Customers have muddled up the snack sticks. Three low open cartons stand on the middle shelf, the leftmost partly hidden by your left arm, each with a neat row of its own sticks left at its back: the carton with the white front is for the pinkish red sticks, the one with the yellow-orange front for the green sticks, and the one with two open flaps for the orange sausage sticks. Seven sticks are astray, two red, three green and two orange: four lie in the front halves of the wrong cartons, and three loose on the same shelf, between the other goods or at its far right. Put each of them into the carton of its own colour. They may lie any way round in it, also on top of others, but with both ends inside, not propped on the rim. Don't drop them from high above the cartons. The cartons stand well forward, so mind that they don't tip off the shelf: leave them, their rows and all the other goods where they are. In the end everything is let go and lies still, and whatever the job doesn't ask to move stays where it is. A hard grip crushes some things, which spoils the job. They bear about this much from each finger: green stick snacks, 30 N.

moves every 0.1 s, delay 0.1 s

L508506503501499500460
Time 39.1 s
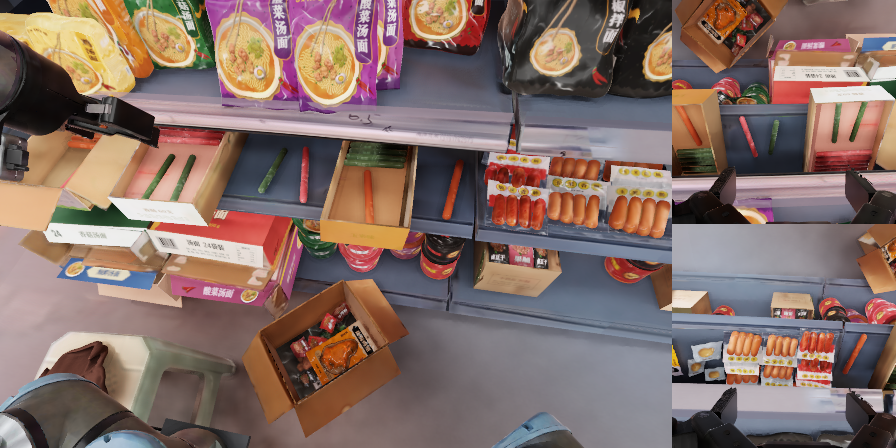C557 R601583308507587549401500515087 L423585341506589546402497519088

L515512506501499500460
L532526512503498499460
L542535516503498499469
L554545520504497499485
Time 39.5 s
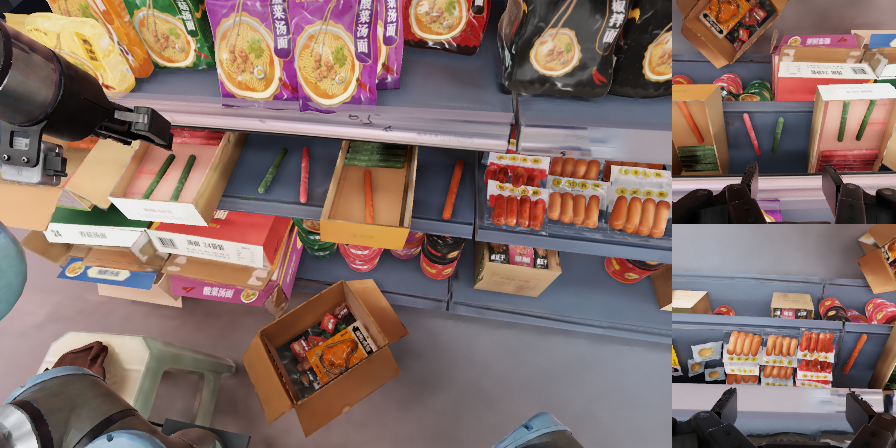C557 R601583308507587549401500515087 L430591344506587548402497517051

L556546522504496499493
L558547522505496499500
L557547522505496499500
L557547522505496499500
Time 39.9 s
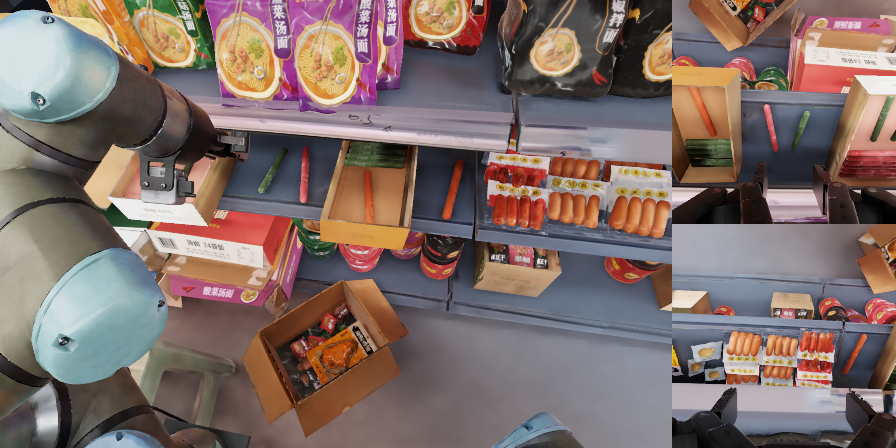C557 R601583308507587549401500515087 L451607352505584553401498513040

L557548522504496499500
L558548521504496499500
L557548521505496499500
L557547521505496499500
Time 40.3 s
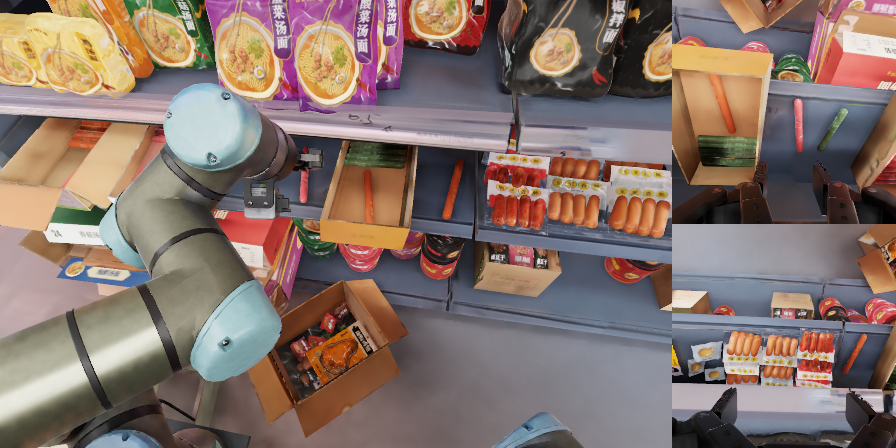C557 R601583308507587549401500515087 L472625360503581558400499508040

L557547522505496499500
L555545521504497499500
L553543520504497499500
L540532515503497500500
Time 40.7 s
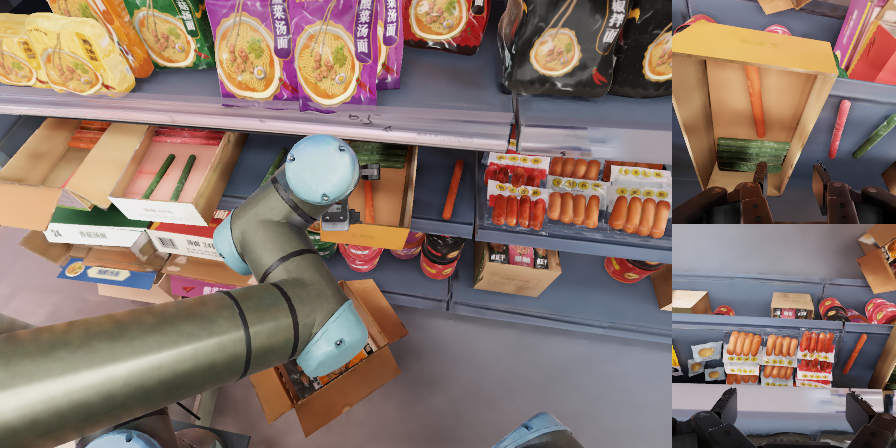C557 R601583308507587549401500515087 L492642367502577563400500503040

L529523511503498500500
L513510505
L506504502
hold
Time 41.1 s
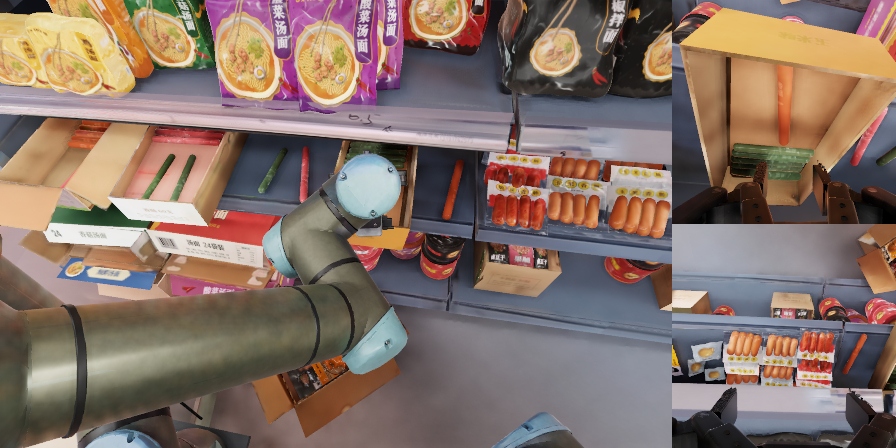C557 R601583308507587549401500515087 L501649371500575566400500501040

hold
L501507501498500500500
L501513501496499500500
L501529503491499500500
L501539503488499500500
L501547505486499500500
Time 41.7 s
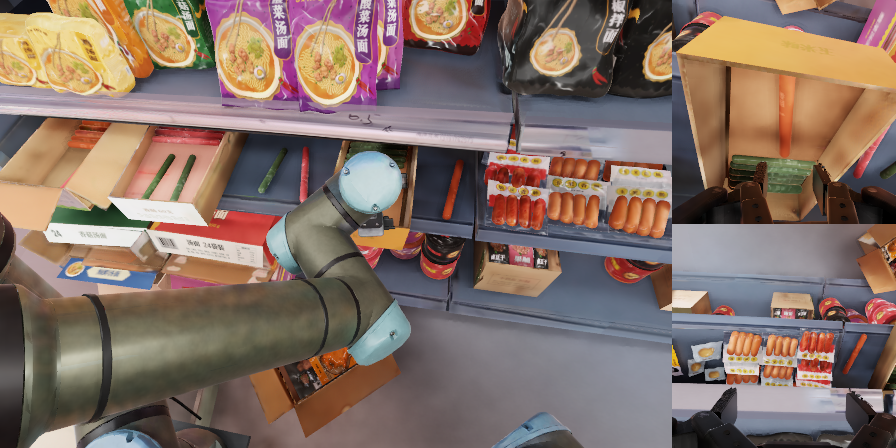C557 R601583308507587549401500515087 L502656371500580560400500500040

L501546504486499500500
L501536503489500500500
L500527502492500500500
L500513501496500500500
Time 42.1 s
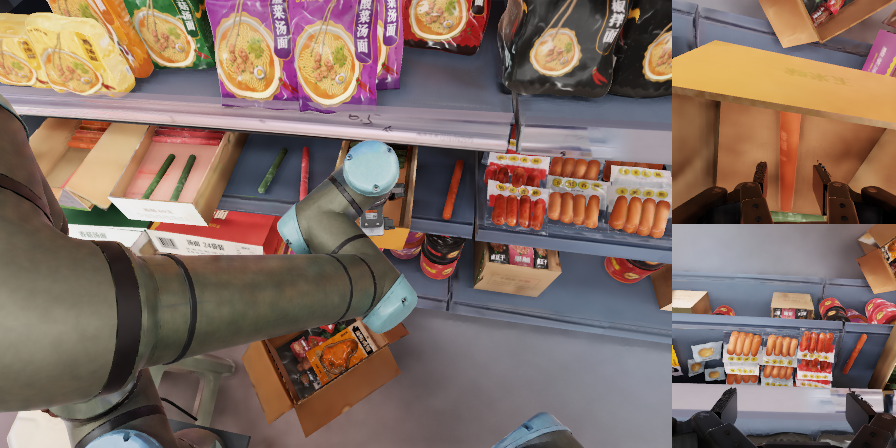C557 R601583308507587549401500515087 L502671373500588547400500499040

L500505501
hold
hold
hold
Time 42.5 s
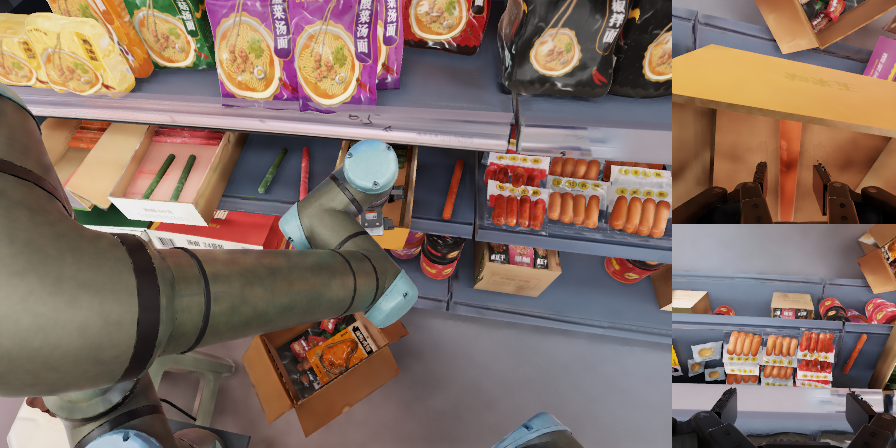C557 R601583308507587549401500515087 L502673373499589545400500499040

L500506500498500500500
L500513500496501500500
L500518499495501500500
L500516499495501500500
L500512499497501500500
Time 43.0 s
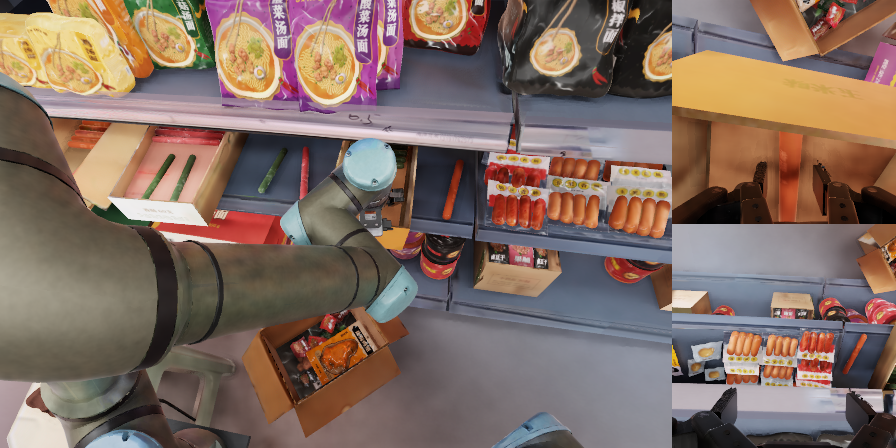C557 R601583308507587549401500515087 L502677373500591541400500500040

L499509500497501500500
L499506500
L499505500
L500503499500500501468
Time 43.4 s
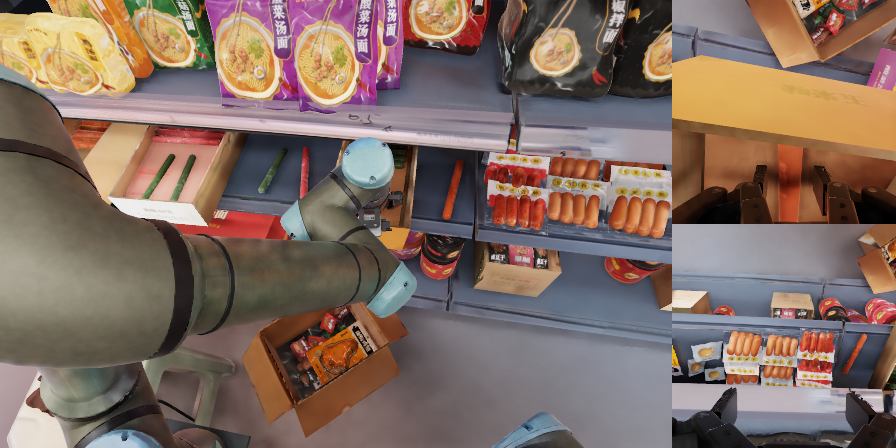C557 R601583308507587549401500515087 L502680373500593538400500501040

L500501500500500500468
L500501500500500500469
L500501500500500500485
L500496500501500500491
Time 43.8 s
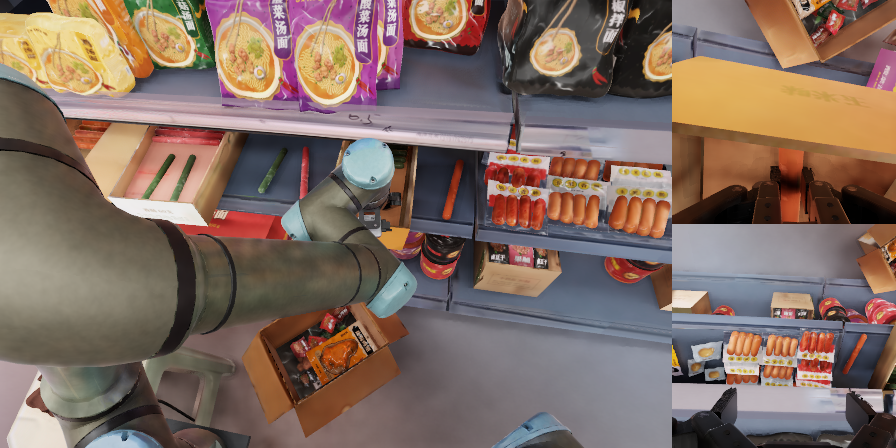C557 R601583308507587549401500515087 L502680373500593538400500501018

L500490500503500500491
L500479500506500500491
L500471501509500500490
L500459499512499500490
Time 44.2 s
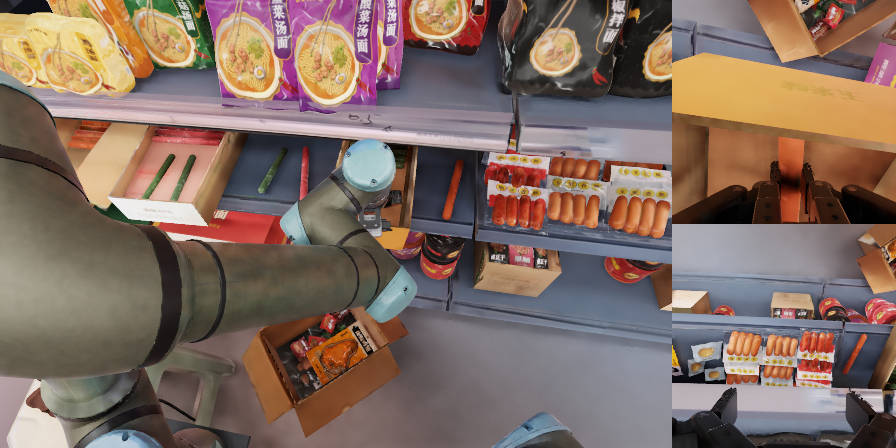C557 R601583308507587549401500515087 L502676373500591542400500501018

L500452498515499500490
L500449496516499500490
L500451496515499500490
L500461496512499500490
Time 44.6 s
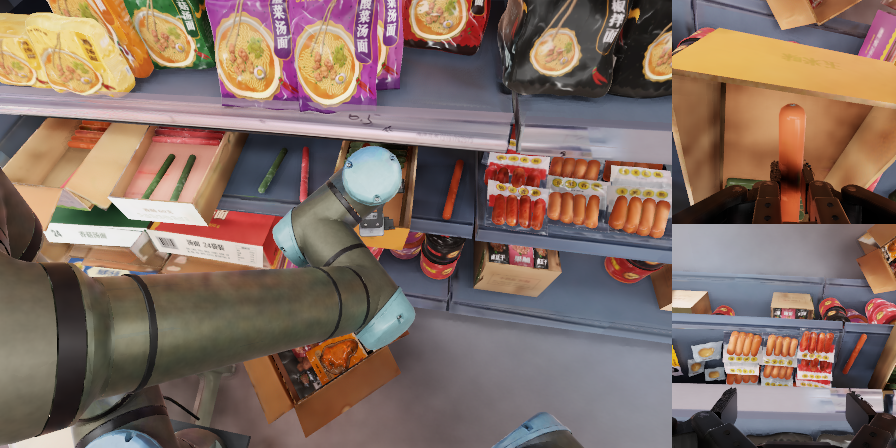C557 R601583308507587549401500515087 L502659372499582558400499500018

L500471497509499500490
L499487499504500500490
L500494500
hold
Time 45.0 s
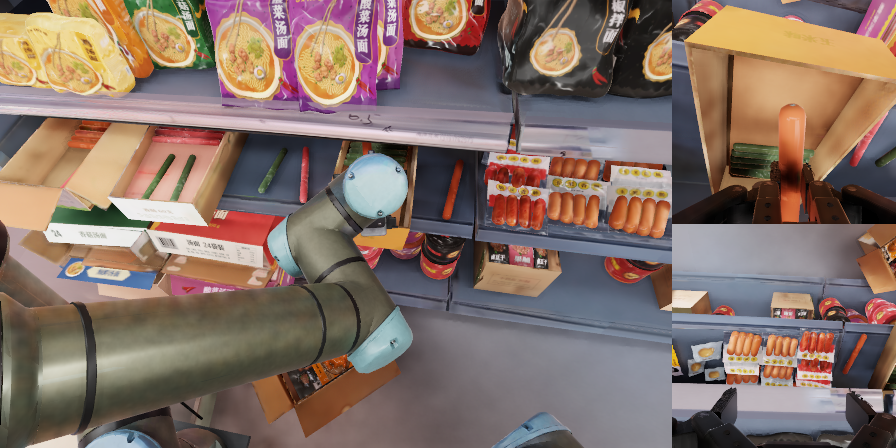C557 R601583308507587549401500515087 L502650371499576566400500499018

hold
hold
L490500502
L481500503
L459500507500502500490
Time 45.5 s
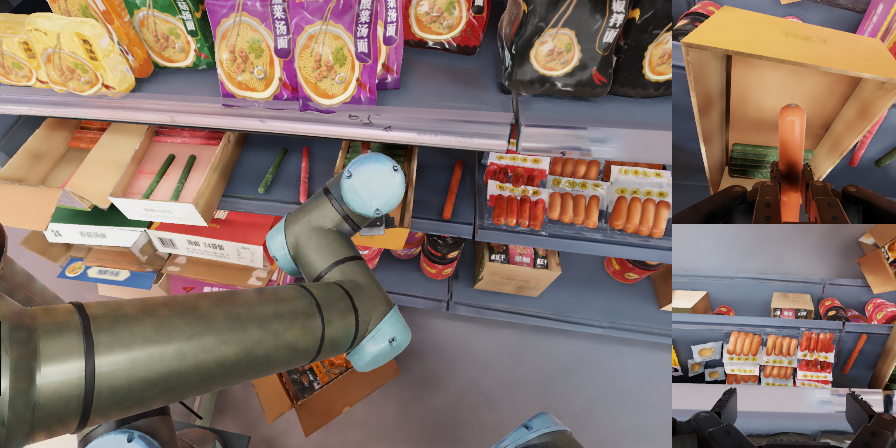C557 R601583308507587549401500515087 L500650372499576565400500499018

L446499510
L431499513500503500490
L428500513
L425500513500503500490
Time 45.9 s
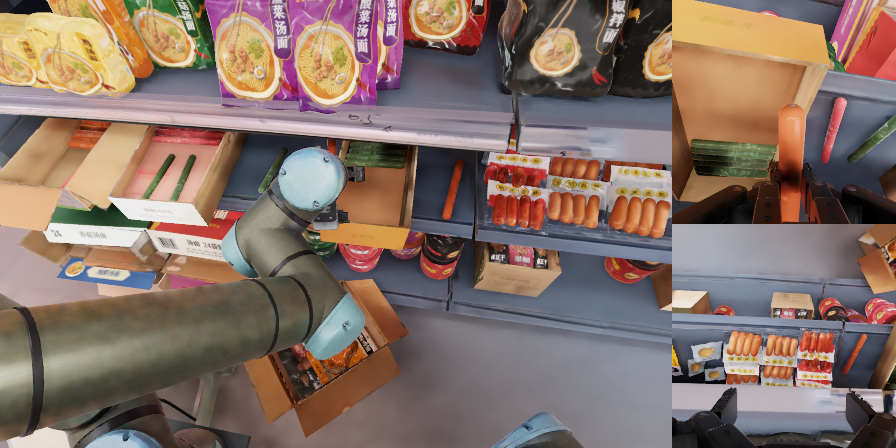C557 R601583308507587549401500515087 L480650375501576565400500502018

L425500514500503500490
L425500514500503500490
L425501514500503500490
L425500513
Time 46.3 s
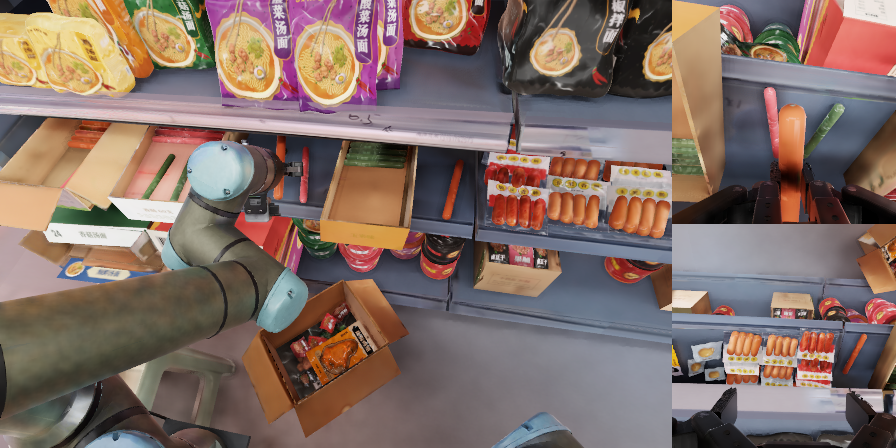C557 R601583308507587549401500515087 L453650381503576565400500505018

L425500513500503500490
L425501513
L426501514500503500490
L426501514500503500490
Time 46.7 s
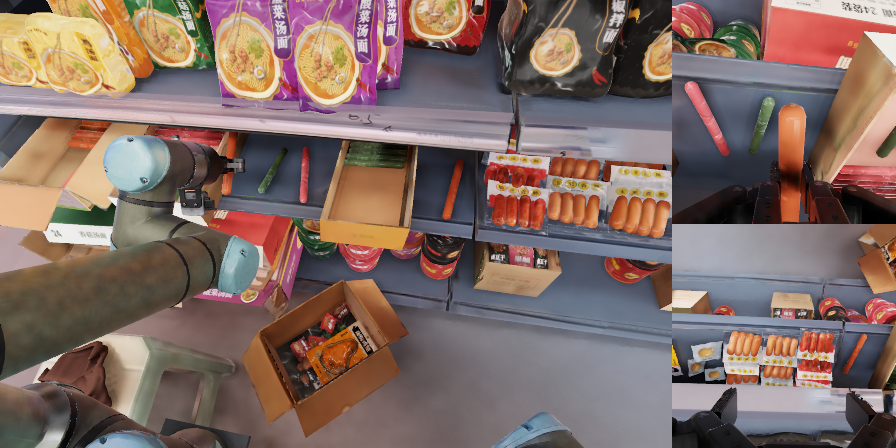C557 R601583308507587549401500515087 L425650386505576565400500508018

L426500514500503500490
L426500514500503500490
L425500514
L425501514500503500490
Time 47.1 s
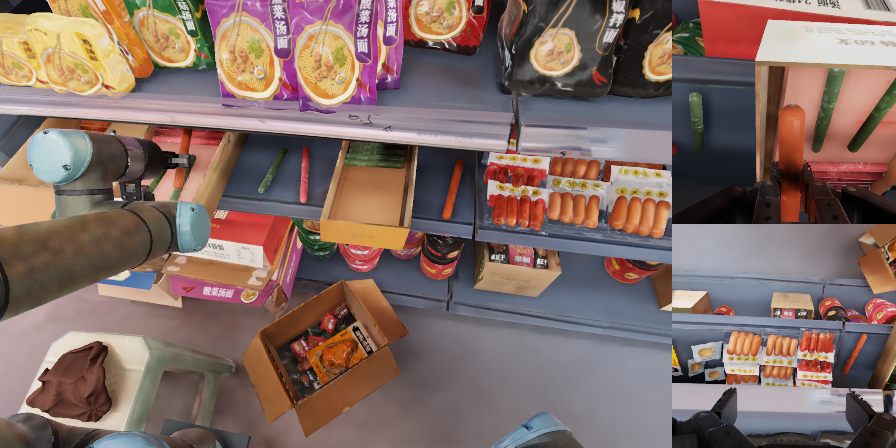C557 R601583308507587549401500515087 L398649391508576565401500512018

L425501514500503500490
L426502514500503500490
L426502513500503500490
L426501513
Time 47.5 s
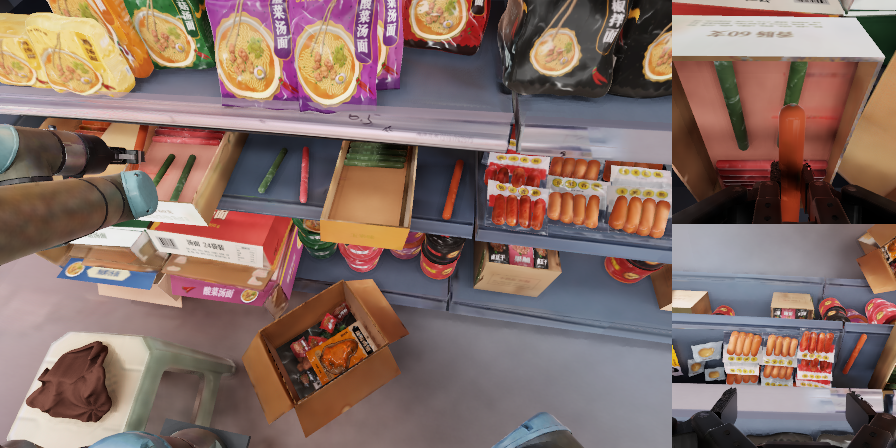C557 R601583308507587549401500515087 L371650396510576565401500516018

L425501513500503500490
L426501514
L425502514500503500490
L426501514500503499490
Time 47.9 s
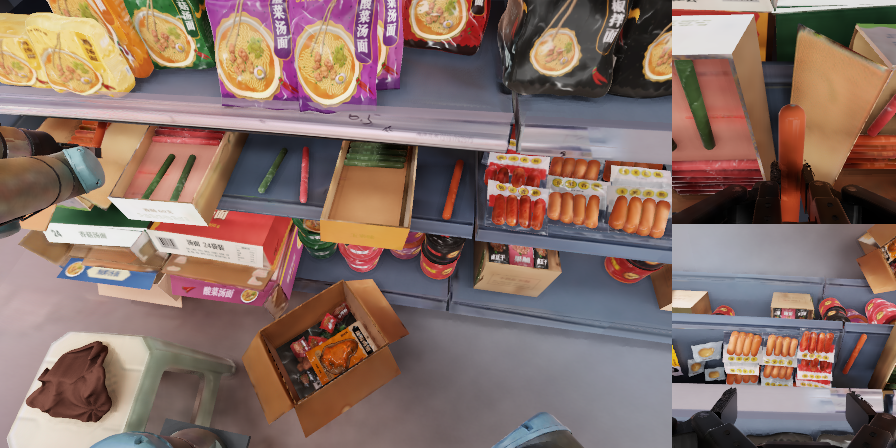C557 R601583308507587549401500515087 L344649401512575565402499519018

L425501514500503499490
L426501513500503500490
L425502513500503500490
L429502512
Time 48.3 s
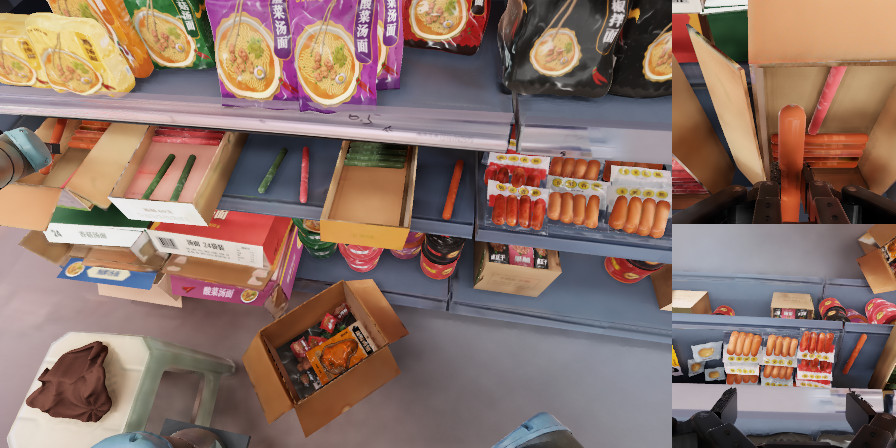C557 R601583308507587549401500515087 L316649407515575564403500522018

L433502512499502500490
L450502509
L464502507500502500490
L484502503
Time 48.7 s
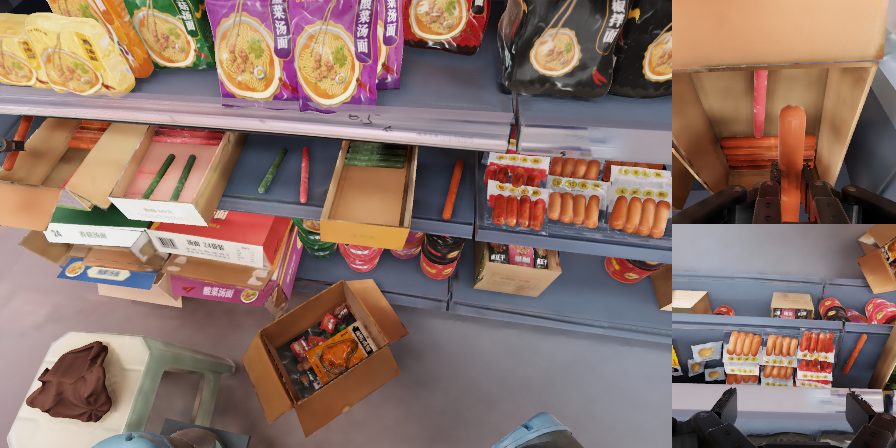C557 R601583308507587549401500515087 L294649411516576563403500525018

L493502501
L500502500
hold
hold
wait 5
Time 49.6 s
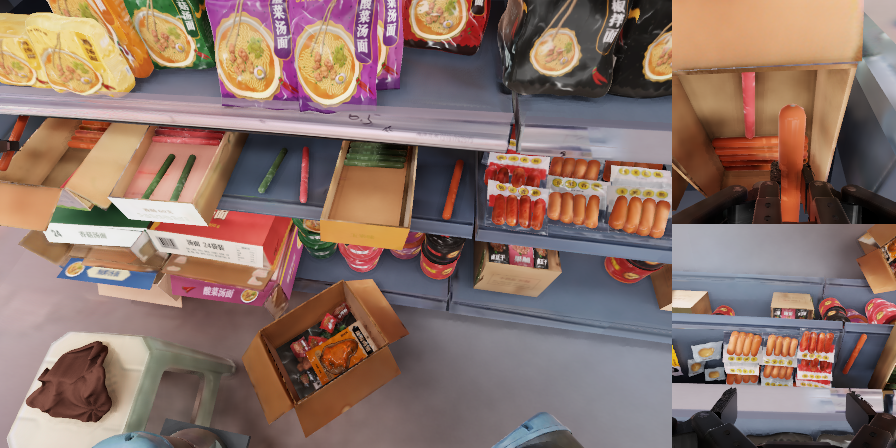C557 R601583308507587549401500515087 L291650411517575563403500526018

hold
L501504500499497501490
L502508500498493502490
L502525502495494508490
L501535504492496514490
L500549506489498518490
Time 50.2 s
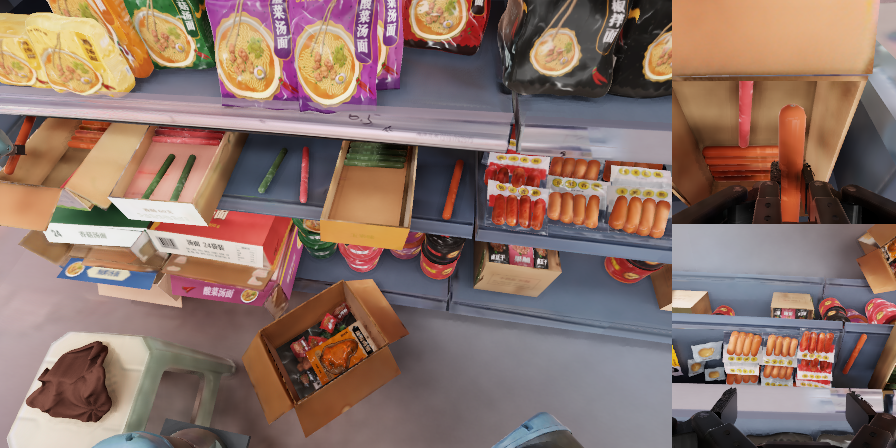C557 R601583308507587549401500515087 L292656412508579561402495520018

L500555506488498518490
L500551505489498515490
L501544503490498512490
L500532500492498507490
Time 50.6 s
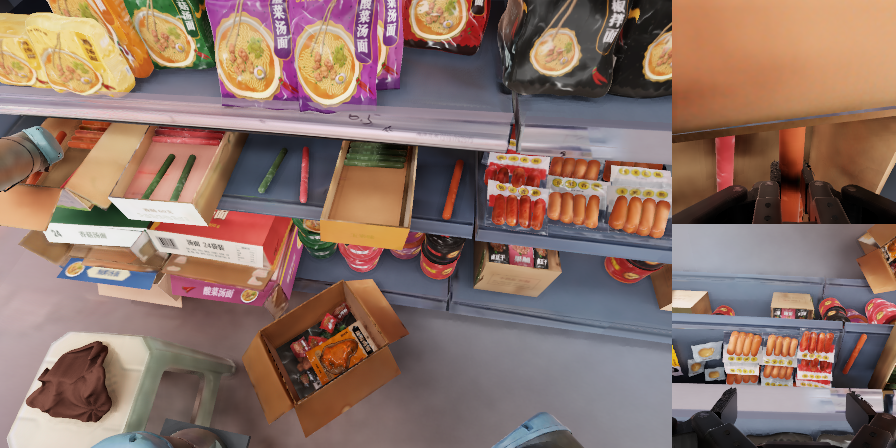C557 R601583308507587549401500515087 L292674414490586549405477519018

L500525499494498504490
L500516499496499501490
L501512500497499500490
L500506500498500500514
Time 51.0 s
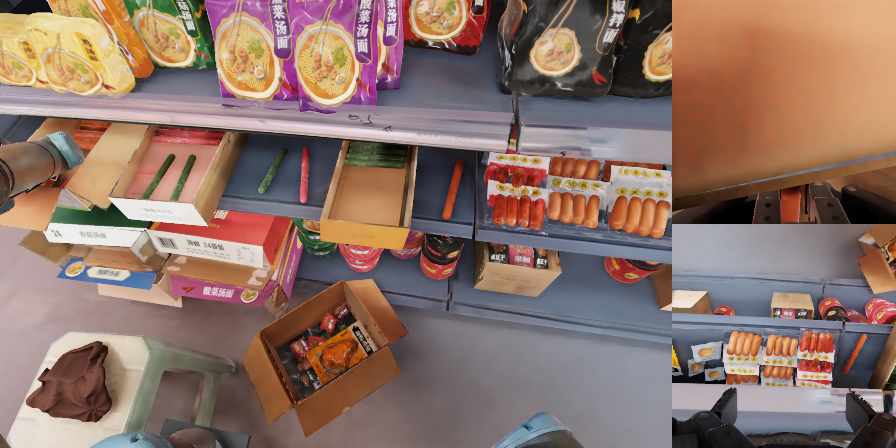C557 R601583308507587549401500515087 L292682414484589543405474519018

L500502500499499500509
L500500500500500500509
hold
hold
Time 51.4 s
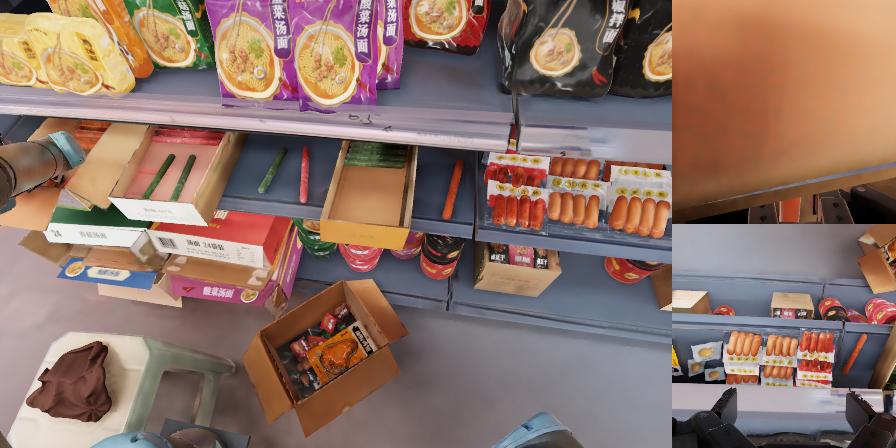C557 R601583308507587549401500515087 L292683414484590542405475519027

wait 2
L500495500501500500500
L500490500502500500500
L503482500505502498514
L505476500506503496514
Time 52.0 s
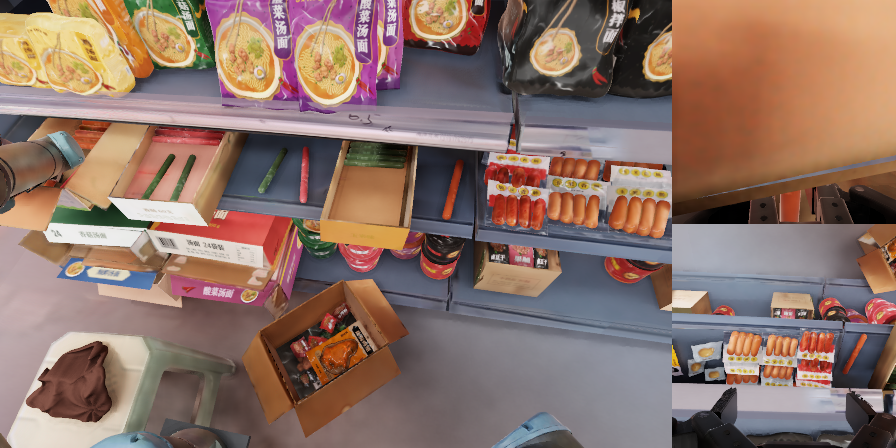C557 R601583308507587549401500515087 L292682414485589543405475519027

L513482498504506490514
L520490496501507486500
L525497494499509482500
L527499493498509481500
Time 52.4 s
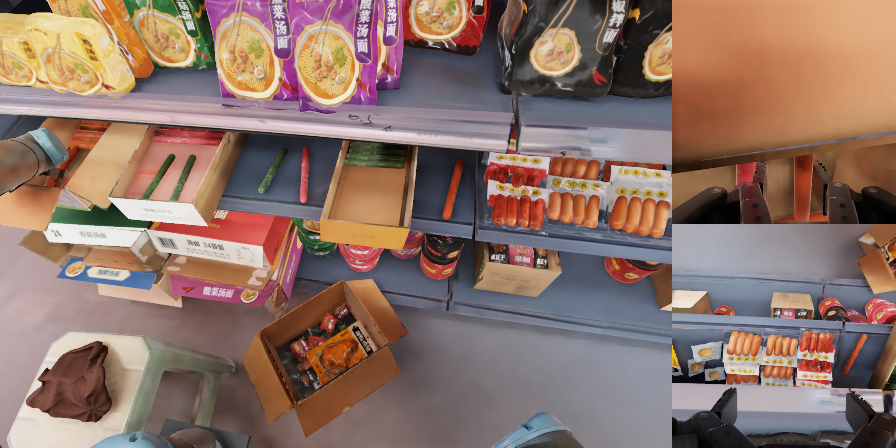C557 R601583308507587549401500515087 L297677413500588547404487525041

L521499495498507485500
L516502496497505489500
L507501498499502495500
L503500499
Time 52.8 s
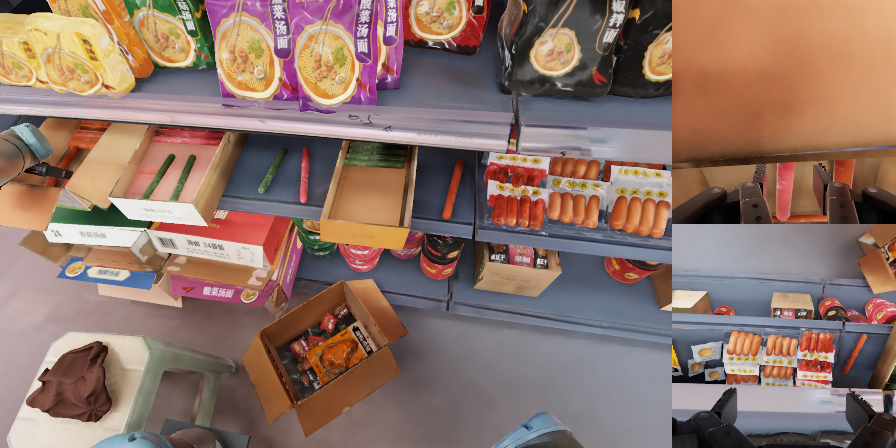C557 R601583308507587549401500515087 L304677411519588543406504533041

hold
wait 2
L500506500498500501500
L500512500497501501500
L499517500496501502500
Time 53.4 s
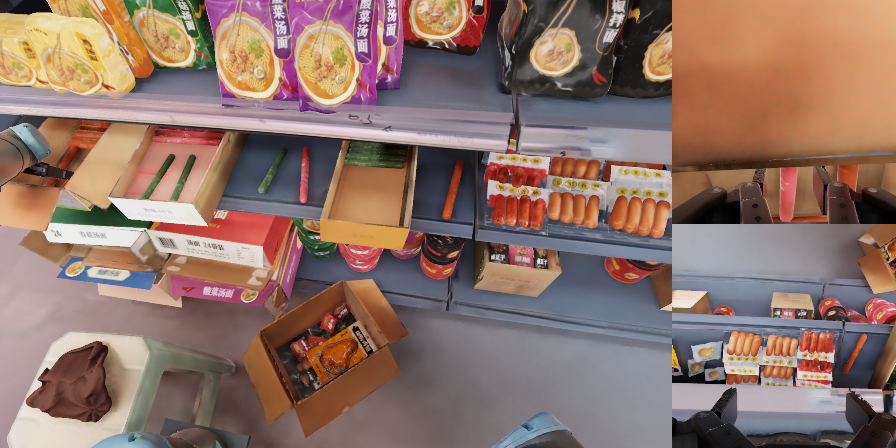C557 R601583308507587549401500515087 L305678411520588542406505533041

L499516500497501501500
L500512500497501501500
L500509500
L500505500
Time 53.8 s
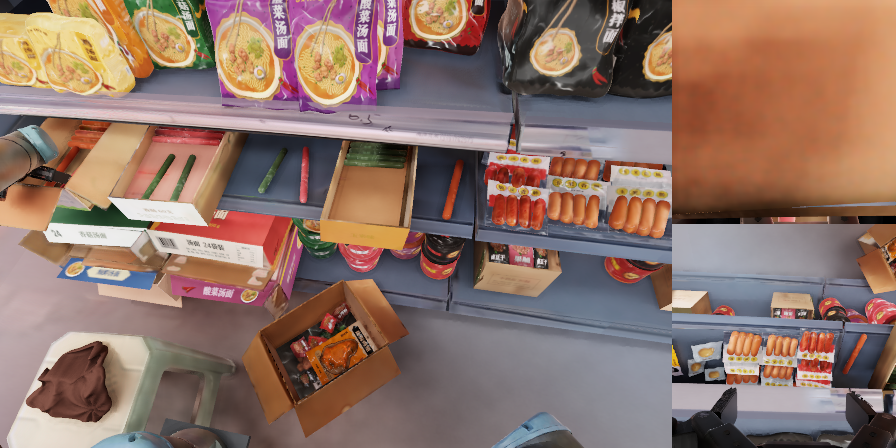C557 R601583308507587549401500515087 L304683410519590539406505534041

L500504500
L500502501499500501468
L500502501499500501468
L500501500500500500469
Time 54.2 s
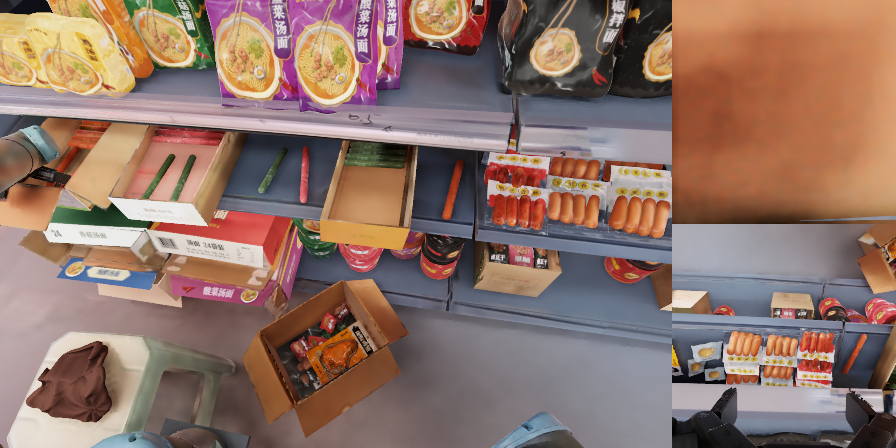C557 R601583308507587549401500515087 L304684411519591538406505534032

L500501500500500500485
L500495500501500499493
L500490501502500499493
L501476501506500498493
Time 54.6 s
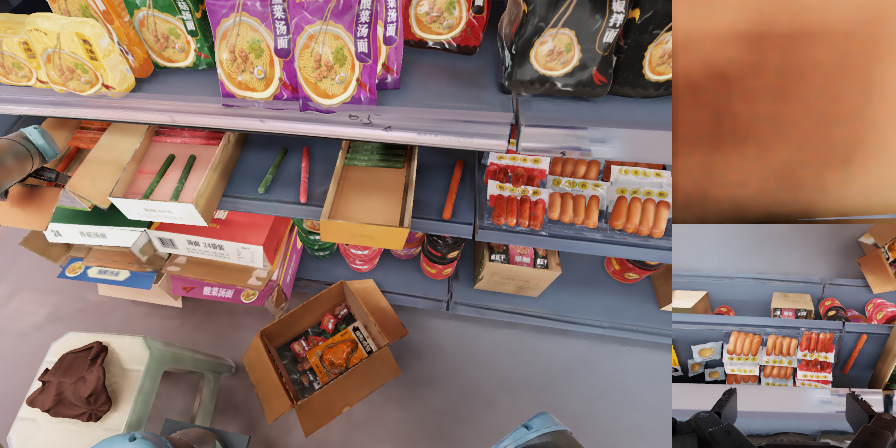C557 R601583308507587549401500515087 L304684410519590538406506534016

L500464501508500499490
L499451499511499499490
L499444498513499499490
L499439497514499498490
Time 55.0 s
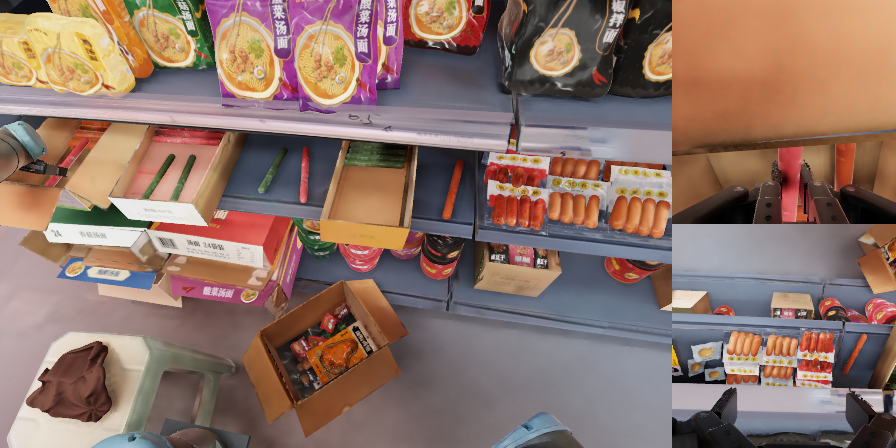C557 R601583308507587549401500515087 L305672411521586547406504534016

L499441496513499498490
L499453497510499499490
L499465497508499500490
L500482499504500500490
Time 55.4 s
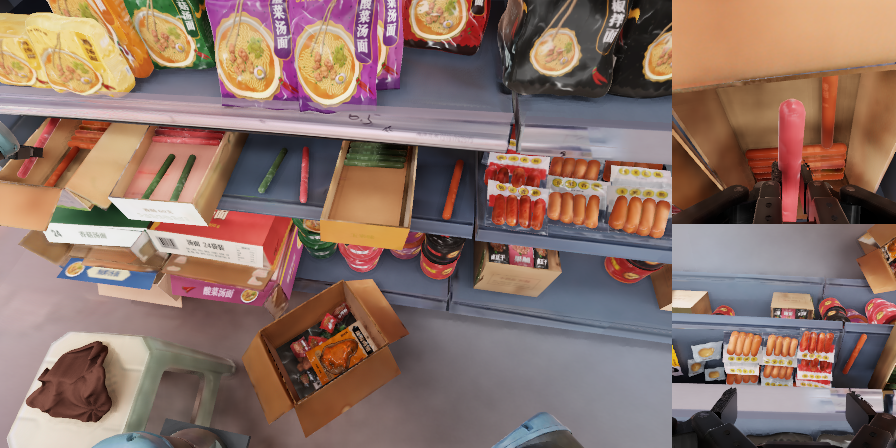C557 R601583308507587549401500515087 L304653409522577560406501534016

L500491499
L500497500
L499497500
L499497500
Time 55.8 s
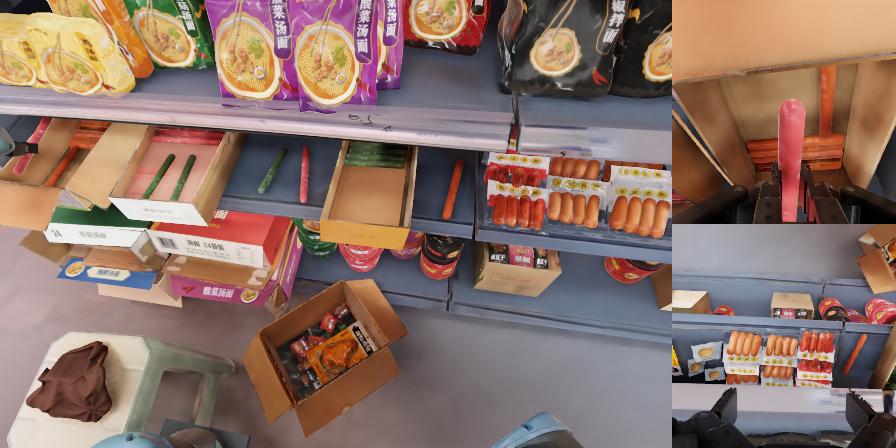C557 R601583308507587549401500515087 L304650409522576561406500534016

L500498500
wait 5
L509500499
L517500497500499500490
L537500493500498500490
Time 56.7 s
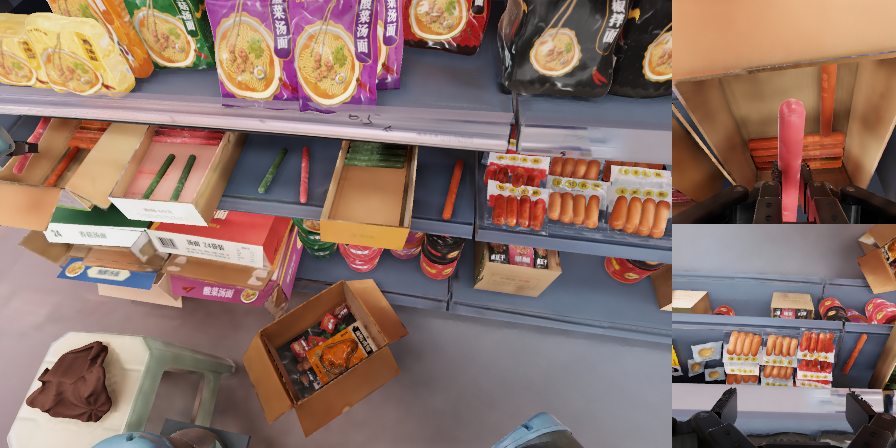C557 R601583308507587549401500515087 L306650409522576562406500534016

L549499491500496500490
L564499488500496500490
L567499488500496500490
L570500487500496500490
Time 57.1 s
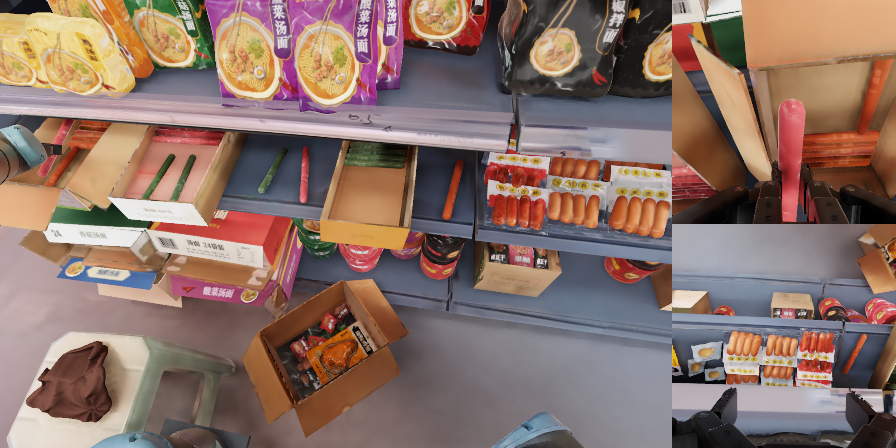C557 R601583308507587549401500515087 L324650405519576563404500529016

L570500487500495500490
L570500487500495500490
L570500487500496500490
L570500487500496500490
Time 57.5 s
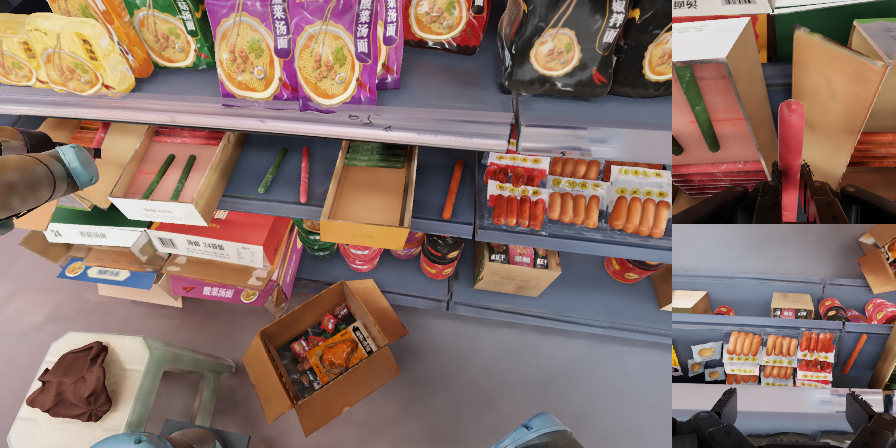C557 R601583308507587549401500515087 L350650400516576564403500524016

L570500487500496500490
L571500487500495500490
L570500487500495500490
L566500488500496500490
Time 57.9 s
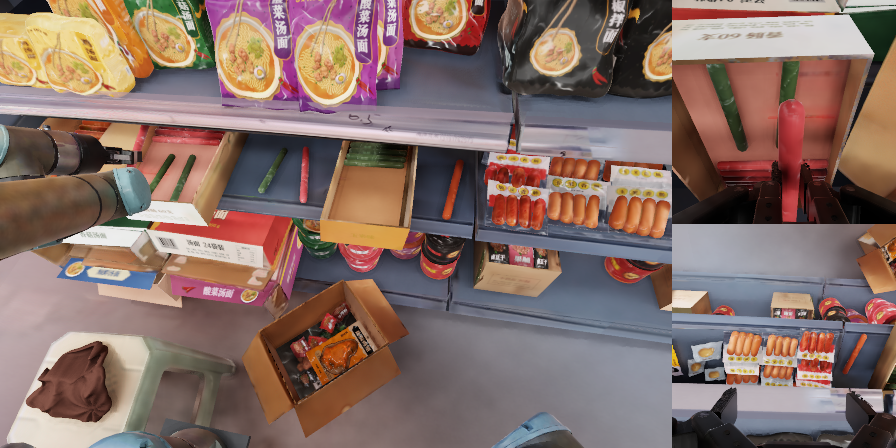C557 R601583308507587549401500515087 L376650395512576564402500519016

L561500489500496500490
L546500492
L533500494
L515500497
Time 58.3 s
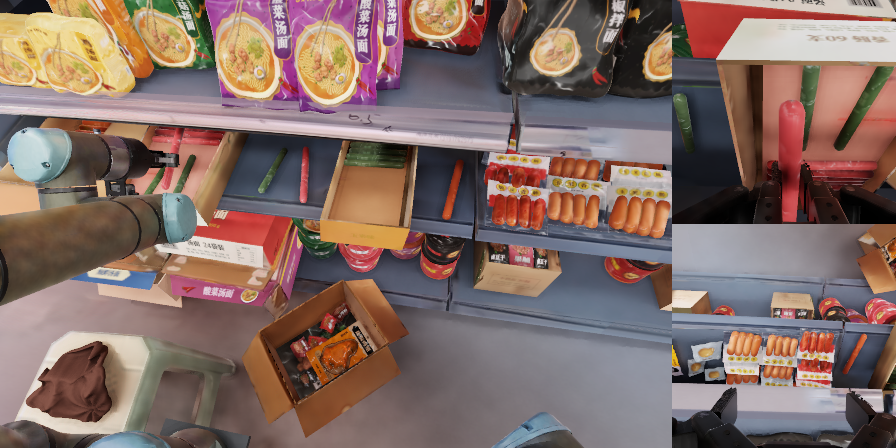C557 R601583308507587549401500515087 L397649391510575565401500515016

L506500499
hold
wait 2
L498506502498498498490
L497511503495497495490
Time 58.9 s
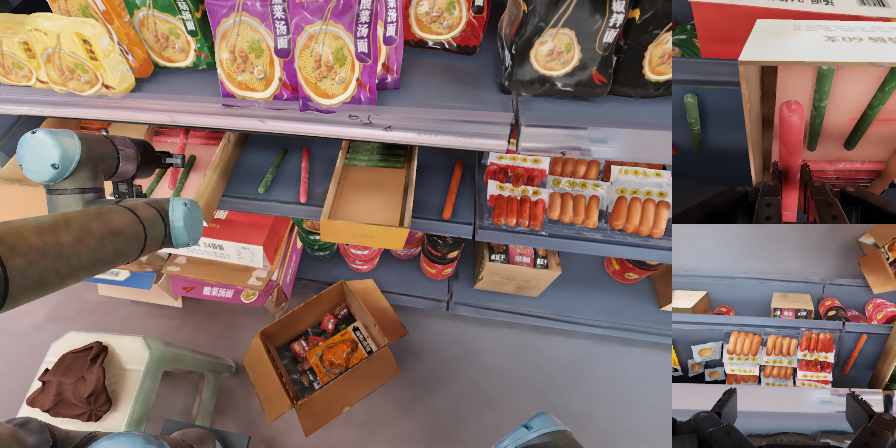C557 R601583308507587549401500515087 L399649391509576565401500514016

L498525506490498489490
L500534508486500485490
L501540508484502486490
L502538506485502489490
